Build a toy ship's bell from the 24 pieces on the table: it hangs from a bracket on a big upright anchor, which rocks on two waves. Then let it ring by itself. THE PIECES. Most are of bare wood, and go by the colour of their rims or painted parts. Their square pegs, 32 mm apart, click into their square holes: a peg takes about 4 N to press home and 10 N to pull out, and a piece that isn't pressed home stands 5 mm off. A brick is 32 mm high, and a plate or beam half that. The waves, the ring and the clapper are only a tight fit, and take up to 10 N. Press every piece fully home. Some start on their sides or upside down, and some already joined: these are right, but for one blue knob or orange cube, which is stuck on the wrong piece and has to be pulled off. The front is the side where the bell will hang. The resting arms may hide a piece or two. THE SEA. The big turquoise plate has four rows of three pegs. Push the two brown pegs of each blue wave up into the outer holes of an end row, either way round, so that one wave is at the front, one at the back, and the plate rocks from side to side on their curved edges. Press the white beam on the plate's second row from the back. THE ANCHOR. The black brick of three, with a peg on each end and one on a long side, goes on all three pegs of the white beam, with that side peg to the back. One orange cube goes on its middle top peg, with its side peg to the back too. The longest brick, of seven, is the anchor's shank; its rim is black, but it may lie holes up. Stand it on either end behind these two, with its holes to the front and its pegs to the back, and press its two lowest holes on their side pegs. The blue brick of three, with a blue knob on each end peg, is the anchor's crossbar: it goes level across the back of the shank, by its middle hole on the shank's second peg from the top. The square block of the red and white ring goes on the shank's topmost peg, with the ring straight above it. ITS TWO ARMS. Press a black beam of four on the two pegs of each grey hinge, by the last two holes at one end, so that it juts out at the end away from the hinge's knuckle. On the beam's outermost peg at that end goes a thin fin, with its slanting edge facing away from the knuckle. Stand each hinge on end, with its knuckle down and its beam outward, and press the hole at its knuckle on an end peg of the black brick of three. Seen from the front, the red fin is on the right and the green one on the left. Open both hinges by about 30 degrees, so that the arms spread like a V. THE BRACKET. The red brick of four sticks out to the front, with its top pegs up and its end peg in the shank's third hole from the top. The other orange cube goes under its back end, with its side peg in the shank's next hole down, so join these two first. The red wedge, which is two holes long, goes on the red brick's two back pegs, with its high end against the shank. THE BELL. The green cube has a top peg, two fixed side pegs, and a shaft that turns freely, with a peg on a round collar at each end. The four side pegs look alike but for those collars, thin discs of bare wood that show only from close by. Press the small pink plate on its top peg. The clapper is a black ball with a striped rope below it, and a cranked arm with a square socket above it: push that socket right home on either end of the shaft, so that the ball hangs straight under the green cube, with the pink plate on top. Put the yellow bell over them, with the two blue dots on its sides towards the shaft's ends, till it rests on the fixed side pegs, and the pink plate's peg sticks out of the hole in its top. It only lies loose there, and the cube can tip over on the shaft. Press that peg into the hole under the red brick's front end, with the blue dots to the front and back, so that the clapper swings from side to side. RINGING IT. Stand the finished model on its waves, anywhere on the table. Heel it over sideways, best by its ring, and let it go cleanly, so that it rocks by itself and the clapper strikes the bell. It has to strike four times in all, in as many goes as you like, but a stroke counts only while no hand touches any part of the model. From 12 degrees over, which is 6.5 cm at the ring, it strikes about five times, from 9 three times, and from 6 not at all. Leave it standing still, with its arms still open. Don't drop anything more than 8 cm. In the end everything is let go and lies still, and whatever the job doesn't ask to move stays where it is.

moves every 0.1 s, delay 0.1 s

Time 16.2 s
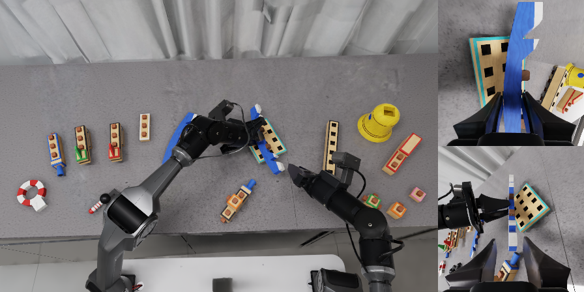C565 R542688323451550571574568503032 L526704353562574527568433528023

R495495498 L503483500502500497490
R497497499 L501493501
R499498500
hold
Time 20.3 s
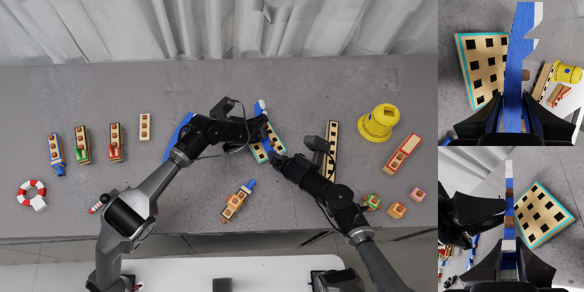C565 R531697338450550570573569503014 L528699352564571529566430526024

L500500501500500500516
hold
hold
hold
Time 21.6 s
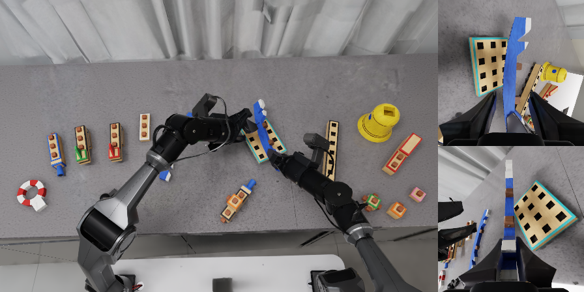C565 R529697340449551569569572498014 L517688350568566532559425530041

R479491519489504516490 L476505518495486485500
R479492518490503515490 L476504518495486484500
R478490517490503516490 L476504518495486484491
R478490517490503516490 L476505517494487483491
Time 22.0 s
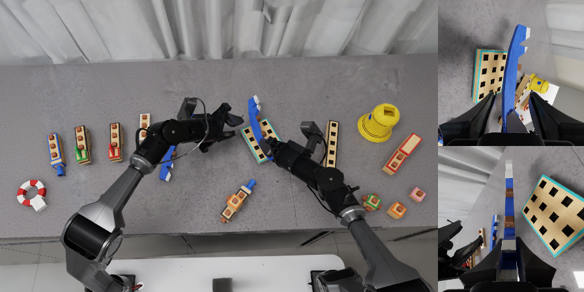C565 R524695346445551567556581484014 L508688355572556540540418542040

R478489516490503516490 L476506517494487483495
R478488516490503516490 L477507516493487483500
R478487516490503517490 L478507515493487484500
R478486516491503517490 L480507514493488484500
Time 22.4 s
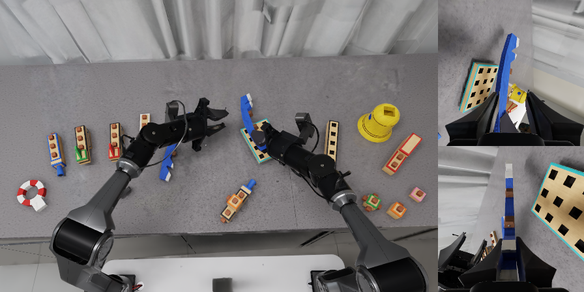C565 R518694352441550563541586470014 L499687362574544551516415549033

R478485515491503517490 L491509515493491486500
R478484515491503517490 L502512516494495488500
R483485509495502512490 L509513509495499492500
R484484507495501511490 L510515502495502496500
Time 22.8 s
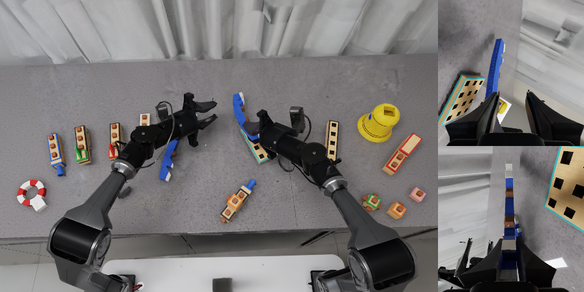C565 R512693358437548561525587457014 L493687369570535562497415552033

R485484507496501510490 L511510496496504497500
R485483507496501511490 L510508493497505498500
R488485503498500508490 L511508493497506498500
R489485501499499507490 L511508493497506498500
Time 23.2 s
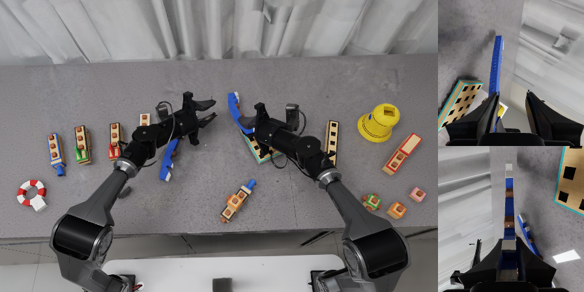C565 R509693362435547560515585450014 L493688371569535563494415553033

R489483501499499507490 L510507492497506498500
R488482502499499507490 L508503494498504498500
R488482502499499508490 L505501496499503499500
R489483502499499507490 L502500498
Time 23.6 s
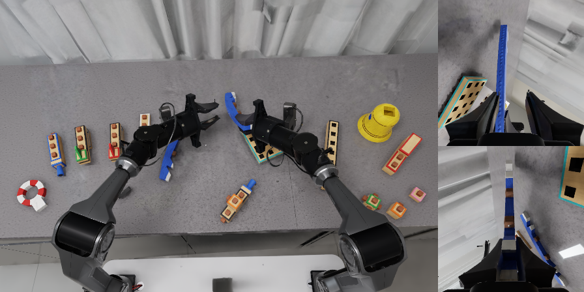C565 R507692364434546559509584446014 L495690369572535560495417555033

R490483500500499506490 L502499498
R492483498501499505490 L500499499
R493483496502498504490
R494483496503498503490
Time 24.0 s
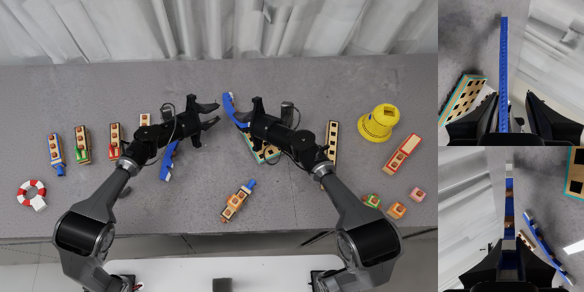C565 R505692365433545559505582443014 L495690369573535559495417555033

R495483496503498503490
R495483495503498502490
R495483495503498502490
R495485496503498502490
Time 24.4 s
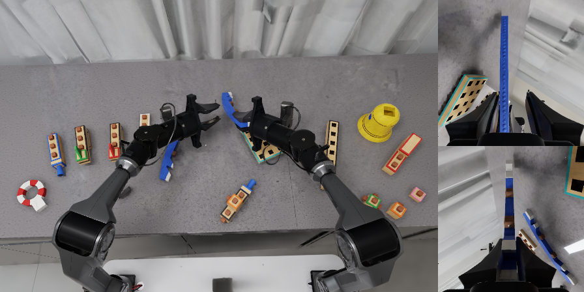C565 R505692365432544559505582443014 L495690369573535559496417555033

R497488496503498501490
R499491497
R500495499
R500498500
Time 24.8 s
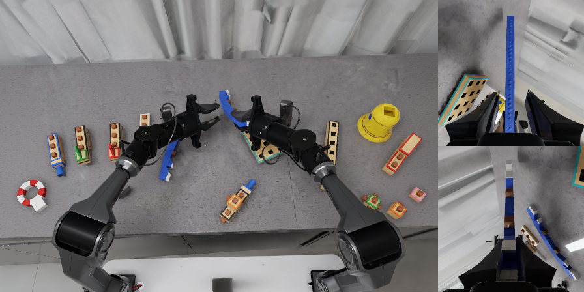C565 R504688364431542558504583445014 L495691369573535559496417555033

hold
hold
hold
L505502503
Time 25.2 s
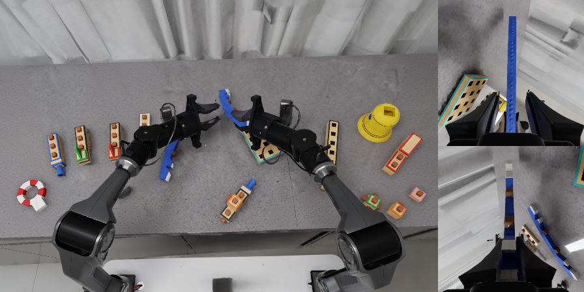C565 R504688364430542558505584445014 L495691369573535559496417555033

L510504505501501499500
L509505505
L509508506
L509507506
